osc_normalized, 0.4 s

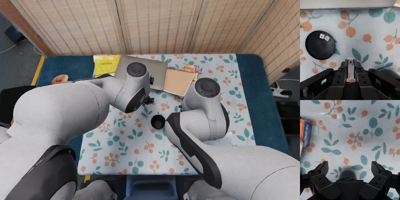R 344 -161 158, 0 1 -100, -100 -5 0, 85. L 443 42 89, -1 1 -100, -23 -97 0, 10. Camera 144 -13 896, 36 1 -93, 0 -100 -2

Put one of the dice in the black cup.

[-0.012, -0.349, 0.056, 0.000, 0.000, 0.000, -1.00, -0.226, -0.241, 0.082, -0.009, 0.000, -0.448, 1.00]
